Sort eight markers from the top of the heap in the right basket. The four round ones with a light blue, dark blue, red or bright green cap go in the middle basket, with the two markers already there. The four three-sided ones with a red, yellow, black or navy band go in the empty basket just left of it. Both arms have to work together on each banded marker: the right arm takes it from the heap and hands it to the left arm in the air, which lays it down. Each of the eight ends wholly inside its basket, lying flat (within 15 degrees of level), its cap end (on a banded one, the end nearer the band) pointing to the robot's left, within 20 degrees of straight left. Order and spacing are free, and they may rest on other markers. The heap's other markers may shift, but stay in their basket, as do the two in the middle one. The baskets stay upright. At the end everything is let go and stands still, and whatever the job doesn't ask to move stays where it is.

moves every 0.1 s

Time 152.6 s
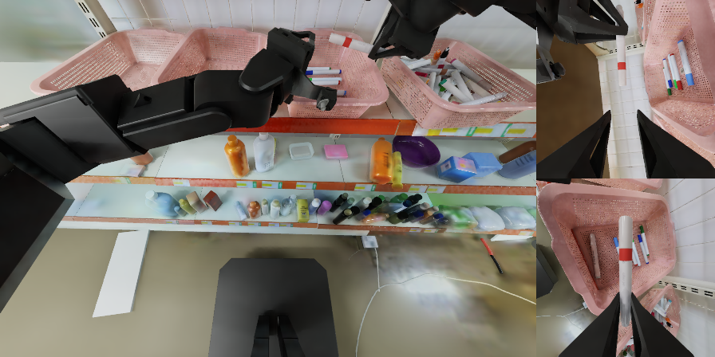C561 R552542345484579559532448579014e627514277 L518538343555493583488598516037e414542298

R477499498500499502490 L504500497503500500500
R474500497500497502490e489492513 L505501496
R477500497e490490511 L503501497501501500500
R483498498500498500490 L503500497
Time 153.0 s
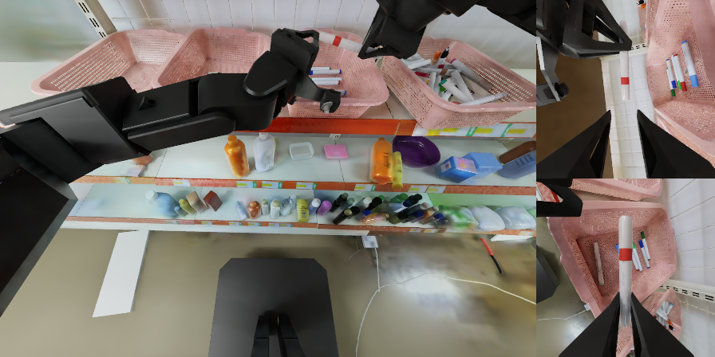C561 R547542345483579559533448579014e624512279 L520537342556491583488598519037e415542299

R483499498 L502502498
R483501498 L502502498501501501500
R484501498500498501490e493491507 L502501498
R484501498e493489507 L501501499
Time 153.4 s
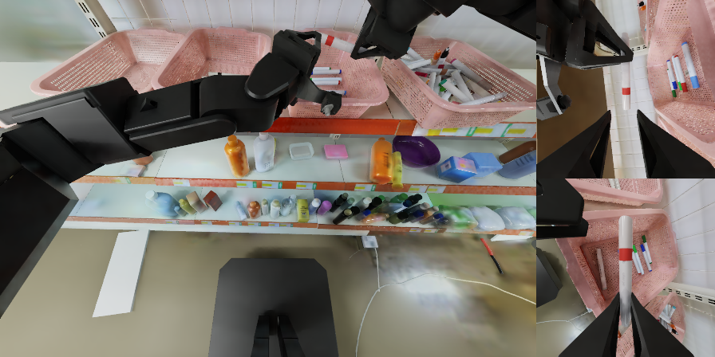C561 R543542344482579558535449579014e622511281 L521537341556490582488597520037e416542299

R486499497500498500490 L502500498501500500500e502505499
R487500498 Le502505499
R490501498
R492501499
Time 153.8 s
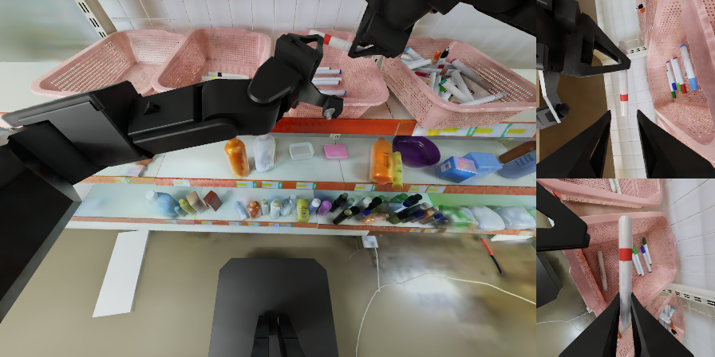C561 R542542344482579558534449579014e621509282 L522538340557490582488597521037e416544299

R493501499 L499499502
R493501499 L499498502
R493501499 L499499502
R494501499 L499499501
R496501500
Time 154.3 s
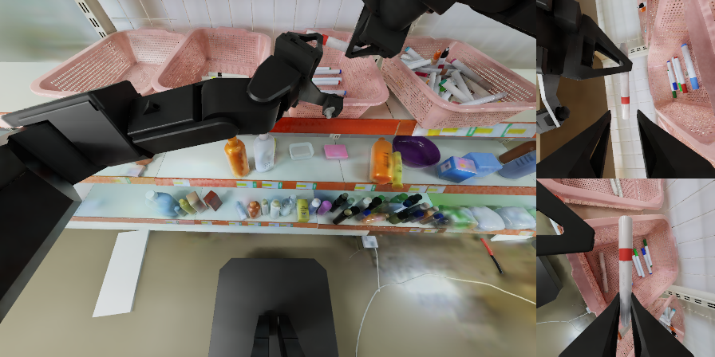C561 R540542344481579558534450580014e621509283 L521538340557489582488597521037e416544299

hold
hold
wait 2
L504500508499501499500
L509499516
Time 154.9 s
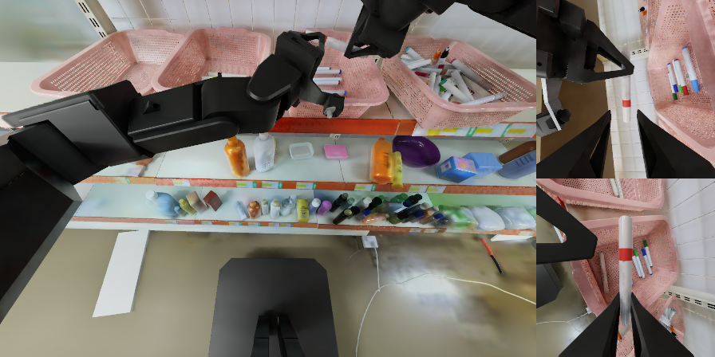C561 R540541344481579558533450580014e620509283 L523537341558489580489597521037e417544299

L511499523499500499500
L511499525
Re500489498 L508497523
Re500487498 L507494521500498500500
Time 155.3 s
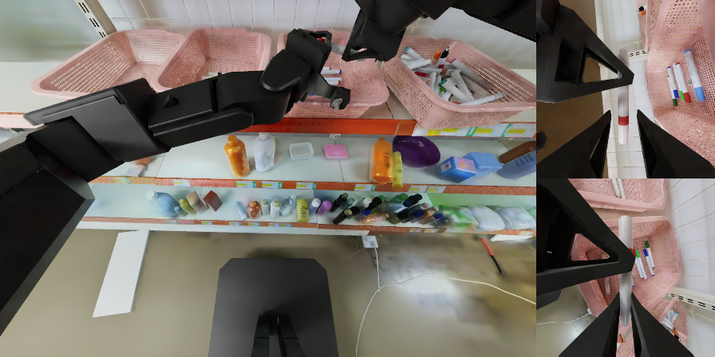C561 R539543344480580557533450580014e620508283 L527539347559491580490598519037e421544301

R504496500 L504492514
R503495501 L500492509
R501498500 L499494506501499500463
R500498500 L499494505501499500463
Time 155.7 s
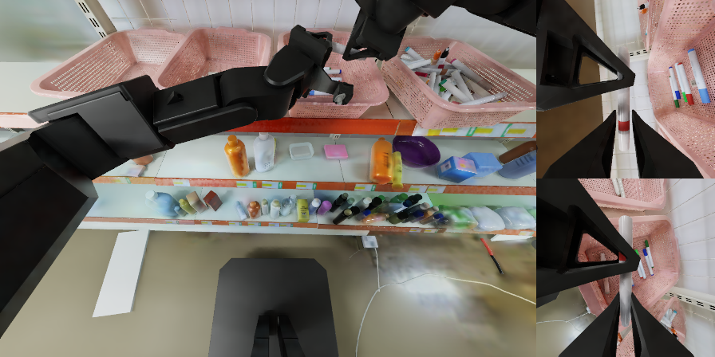C561 R539542344481579558533450580014e620507283 L528538349559491580490598519018e423544302

L499494505501499500478
R501498499 L499494505501499500487
L499496505501499500487
R500502499 L499498504500500500487
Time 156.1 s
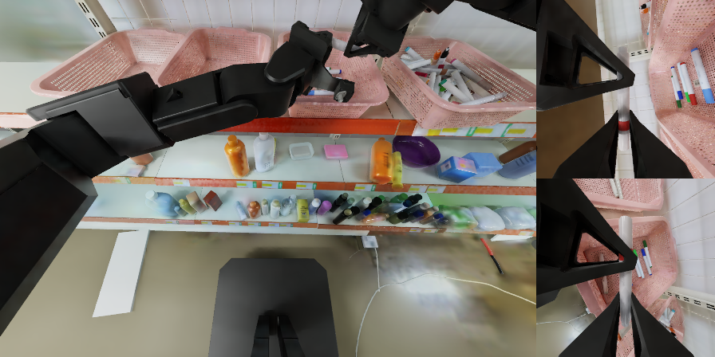C561 R539541344481579558533449580013e620506283 L529537349559490580490598519014e423543302

R500502499500500500519 L498499504
R499502498500500500519 L498499503
R500502498500500500516 L498499502
R502502501
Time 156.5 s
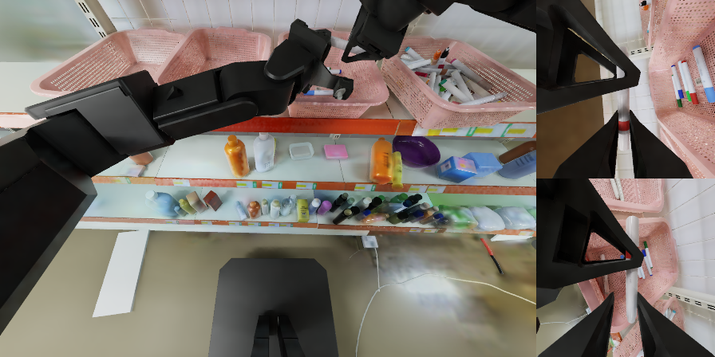C561 R539541343480579558533449580031e620506283 L528537350558490581490598519014e423543302

R502502501 L500500498
R502502502 L500500498
R502502502 L500499498
R504491494 L500499498
R507481485
R513480484499502502491 L486503504495498500490
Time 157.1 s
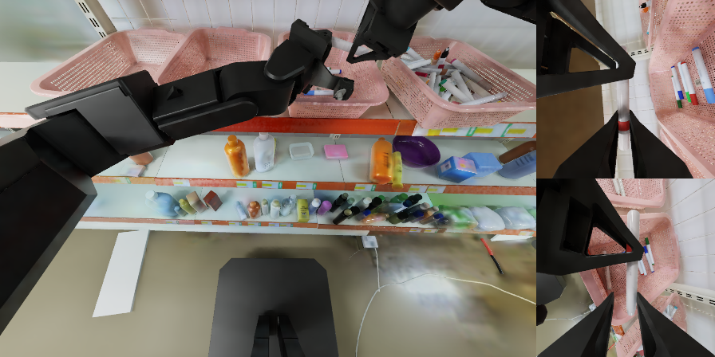C561 R541540340481580556535452580029e622505281 L528538350559492580490598517014e422543302

R518484487498505504490 L471507509490496501490
R516490493498505503495e511489484 L468504509492496501490
R515494495498505504500e510489485 L468502508492497501490
R518498496496507504500 L469503506490498500490
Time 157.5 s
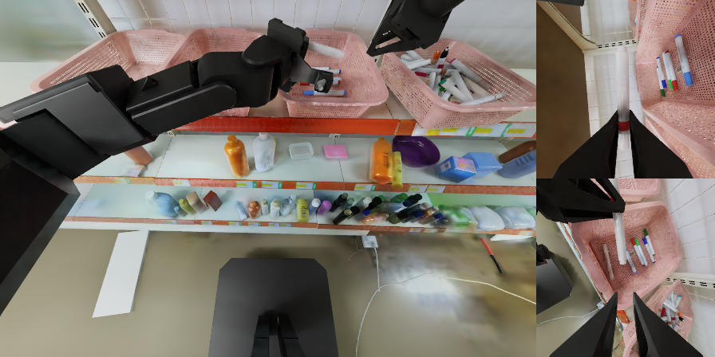C561 R548537337481582554544458579021e627502274 L517541354555506583488599501014e414541299

R522506495494508504500 L463502509490497501490
R523507496494508504500 L461505510489496501490
R522508496494508504500 L462503510489497501490e476495486
R522510497493508504500 L463505509489497501490
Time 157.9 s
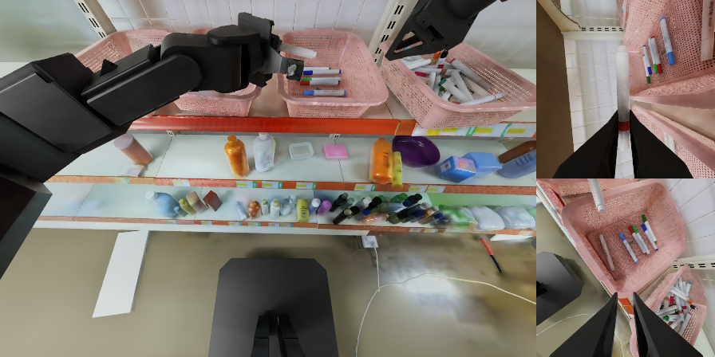C561 R557539335482585550554467577021e631503268 L503543357552521583487598484014e405538294

R522512496492508505500e509499485 L461505512489495500490
R524511498493509505500e509498484 L460511512487495502490
R527508499494510504500 L459507516488494502490
R526502500495510505500 L459506518488494501490
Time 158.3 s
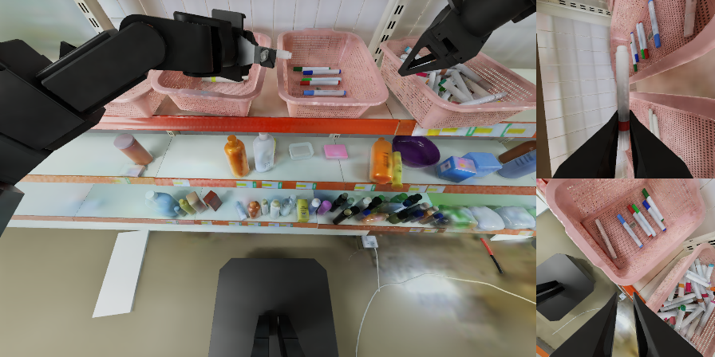C561 R566544333482589542565479573021e635503262 L491547360549537579486593465014e398534290

R526504499494510505500 L459509518487494501490
R523505500495509504500 L464509516489494502490
R525508500494510505500 L464510516488494502490
R527512498491511506500 L464512515484494501490
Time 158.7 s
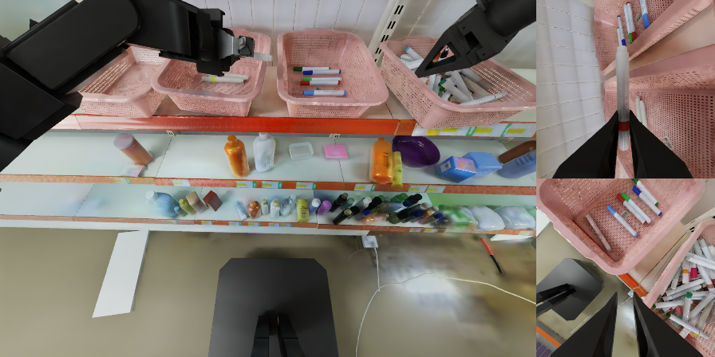C561 R574545332480591537575490566021e638504256 L480552364545554572486583447014e395529288

R524511500493509504500 L468509516489494501490
R524512501493510504500 L468511518489493502490
R525514500490511506500 L469519514483494502490
R532516501489514507500 L468520518482492502490
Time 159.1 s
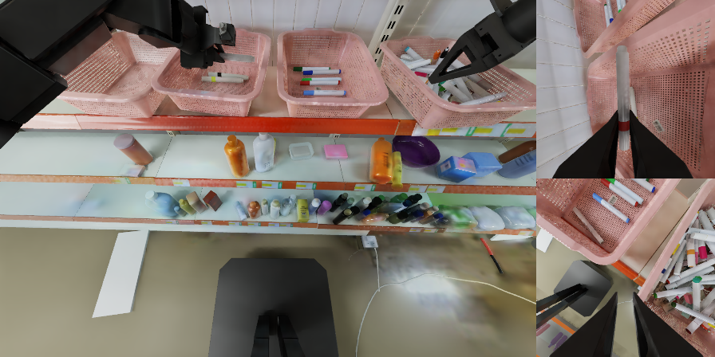C561 R584548331477593530583502555021e639505252 L468556368539568562489571430014e395525289

R534516504490515507500e503499491 L471524519481492503490
R531515505490514507500e501498496 L483527516480494502490
R530511508491514506500 L488527516480494502490e525496521
R526503512493513506500 L490526515482494502490e526498520
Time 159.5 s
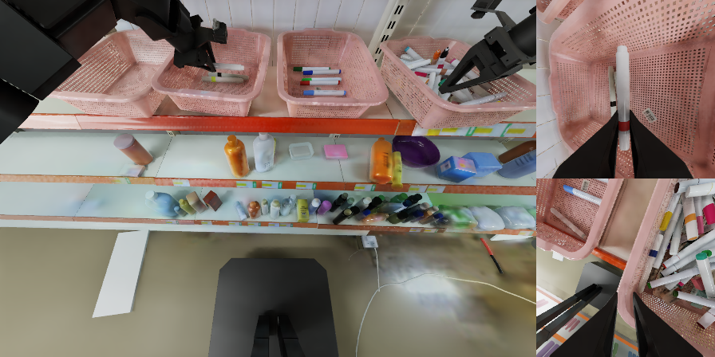C561 R594554332472594521591518538021e640505251 L461565373533584544491549413014e401522294

R522505511493511505500 L493523514485493500490
R517506510495509504500 L494519511488494502490
R509505506497505502500 L496512507493497502490
R505507505496504502500 L499511504496499501490
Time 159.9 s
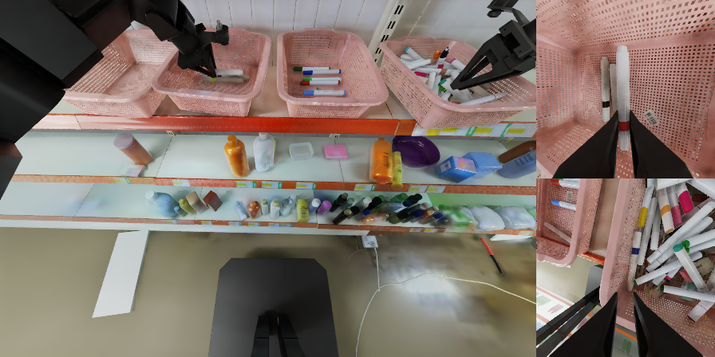C561 R601554335470593520593524527021e640505251 L460570376530589534496537407014e407521299

R503508505495504503500 L499512501497499501490
R503509507496504502500 L500514501497499501490
R501508507496503502500e495495510 L502514500497500501490
R499507506496502503500e495493510 L501516500496500501490
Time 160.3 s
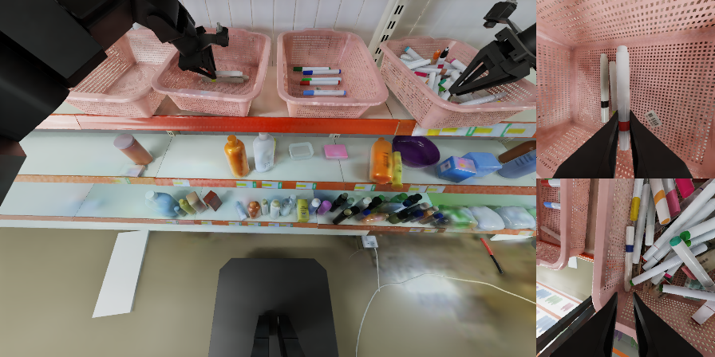C561 R603559335468594514594529519021e640505252 L459572377530590532497535406014e409521299

R503501509498502501500 L501517499496500501490
R501495511500503501500 L500516500497499502490
R498496508 L501513499497500501514
R496496505 L502511498498500501509
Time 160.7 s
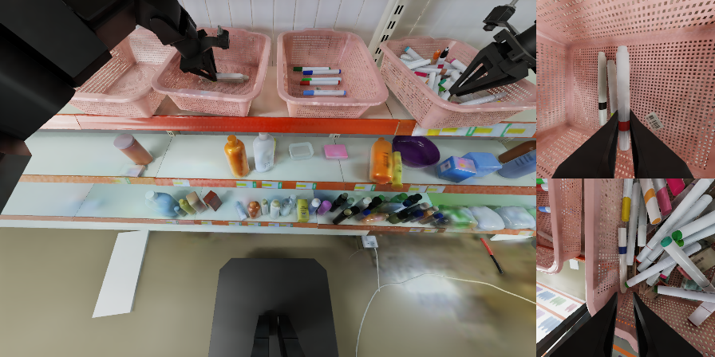C561 R605559337467593514594530516021e639504253 L459574378529590531498533406018e410521300

R495496505 L502510498498500501507
R495496505 L502509497
R495496505 L502509497
R495496505 L502509498
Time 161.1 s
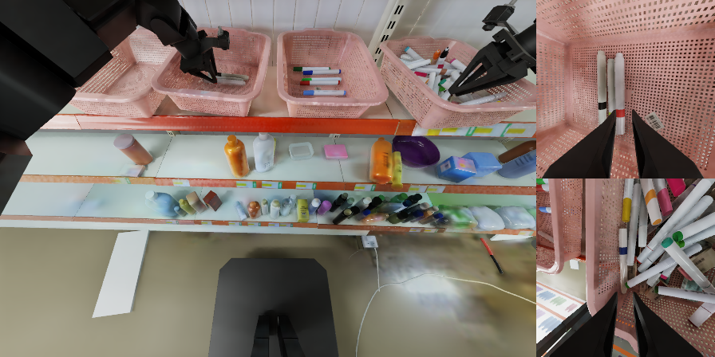C561 R605559337467593514594530516021e639504254 L459574378529591531498533406023e410521300

R496496504 L502508498
R499498502 L501507498
L500506498
L500504499
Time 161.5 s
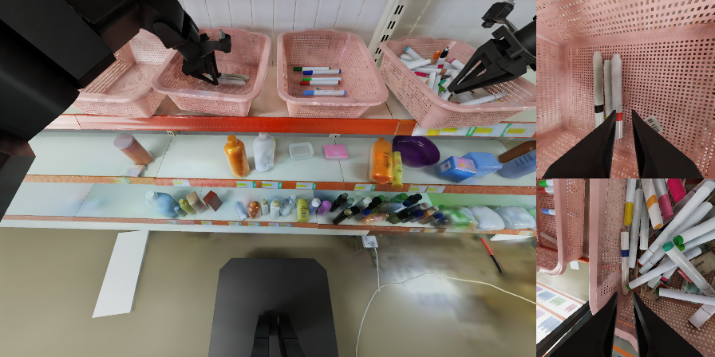C561 R604558338467593515594530516021e638504254 L459576377529591530497532405023e411522301

hold
hold
hold
R496509502 L499490497502501500516
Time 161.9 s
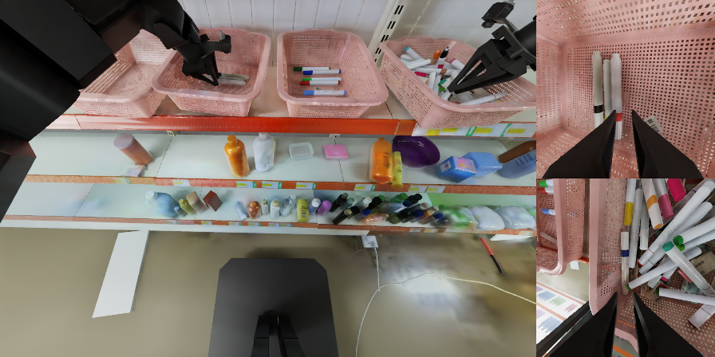C561 R604558338467593515594530516021e638504255 L459576377528591530497531405026e411522300

R492519504501500501500 L499481495503501500516
R489531503500499501500 L503473493507503498509
R489541499498500500500 L499470493511503498500
R491540497 L500471492512503498500
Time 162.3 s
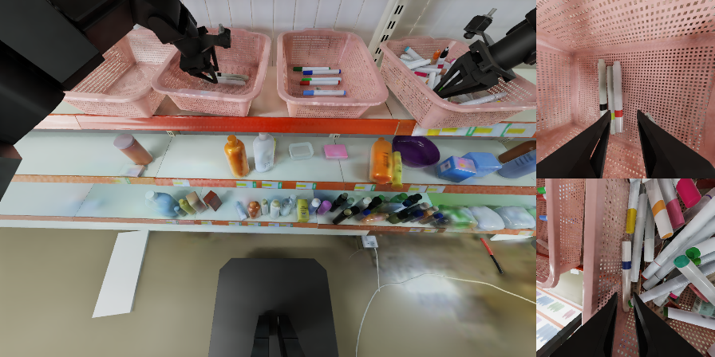C561 R601566341466592520594531516021e637506258 L461570375530588536495539408037e406522298

R491533497 L503476491512504498500
R492527498 L506482490511505498500
R492527497 L506484489511505498500
R496521496 L506483490511504498500
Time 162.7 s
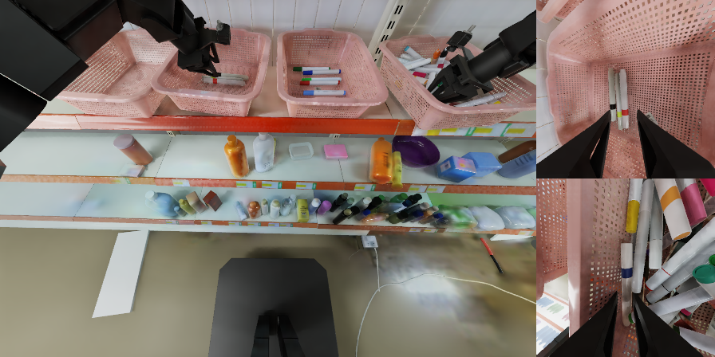C561 R598571343465592520593532516021e637508260 L463564373533582547491552415037e401523294

R496518494497498499500 L507481489511504498500
R497516494498498499500 L508482488512504498500
R497516494497499499500 L508483488512504498500
R498516493497499499500 L508485487511504498500
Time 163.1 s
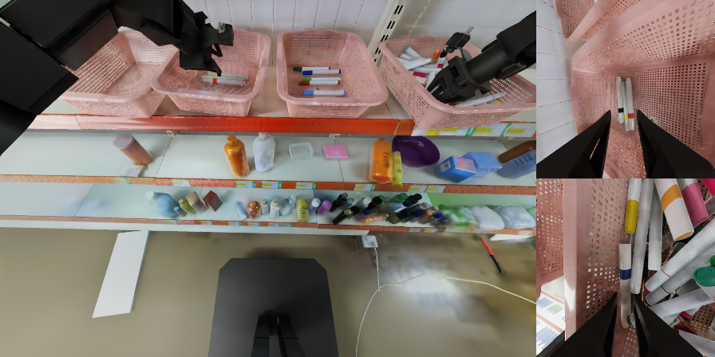C561 R598572343466592521594531516021e636508260 L467560370537573557489565424037e397526290

R497515493497498499500 L509484488511503498500
R498513494497499499479 L510483487511504499500
R497510496498499500479 L510484487511504499500
R498508496498499500487 L511484487511503498500
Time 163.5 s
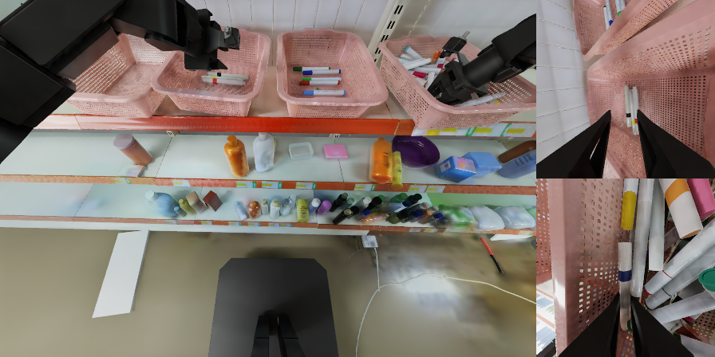C561 R598573343466592520594531516013e636509260 L473556367541564565487575435037e395528288

R498508496498499499487 L511486486511503498500
R498507496498500499487 L512486486511504499500
R498507496 L512486486511504499500
R499497498 L513485486511503498500
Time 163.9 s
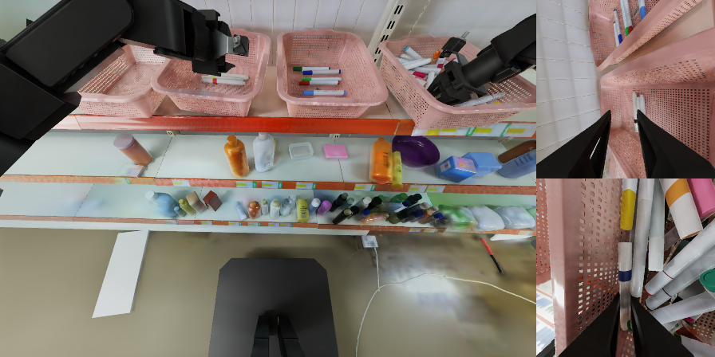C561 R598574343466592520594531516013e636508261 L479552364544553572486584447037e394531287

R500488499 L514487485511504498500
R502474499501499499490 L514487485511504499500
R505463502504500499490 L514488486509503499500
R505462504505500499490 L510489489507502499500e500509498
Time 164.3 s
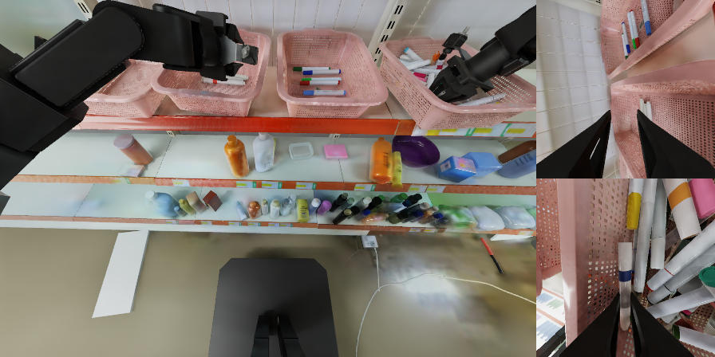C561 R597570341468593515594530517013e636507260 L483549360547543577485590459037e394534287

R506464501507501498490 L509492491505502499500e501509498
R508467498508503497490 L510492492505502498500
R507466496509502498490 L511490492505503498500
R507468498508501499490 L509491492504503499500
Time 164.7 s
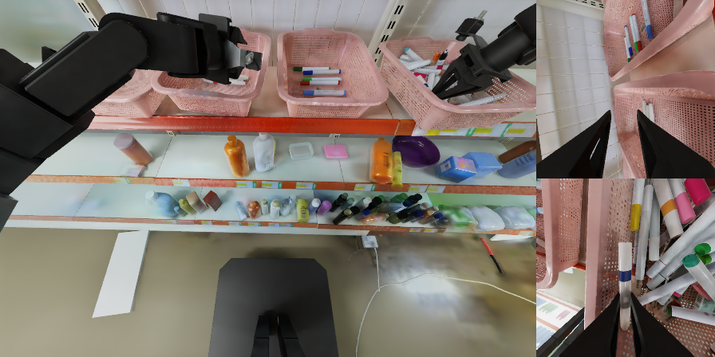C561 R598564339472594519595525517013e637505257 L485549359548539579485592463037e395537286

R506471499507501499490 L507491494503502499500
R506473500507501499490 L507492494503502499500
R505474500507501500490 L507493494503502499500
R506474499506502499490 L507494494502502499500
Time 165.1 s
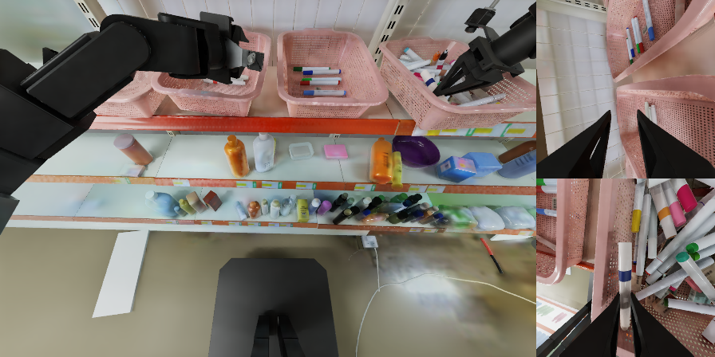C561 R598561338474594522596522518013e638504255 L487548358548538579484593466037e395537286

R507474499506502499490 L507494494503502499500
R505475499506501500490 L506494494503501499500
R506479500505501500490 L506496493
R506481501505501500490 L505496494
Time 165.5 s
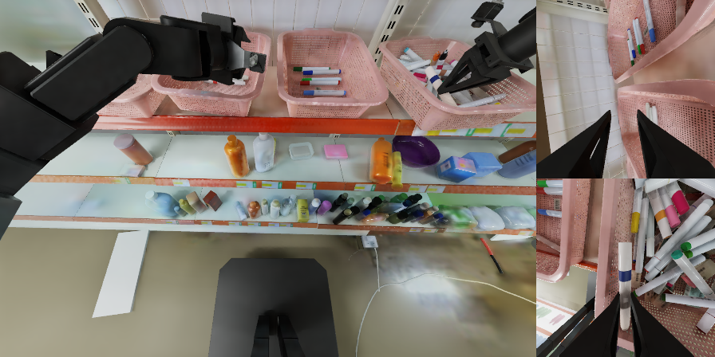C561 R598559338475594523596521518013e639503254 L488548358548536580484593467037e395538287

R506482502505502501490 L504495495
R506482502505502501490 L504495495
R506482502505501501490 L504495495
R506482502504501501490 L503496497
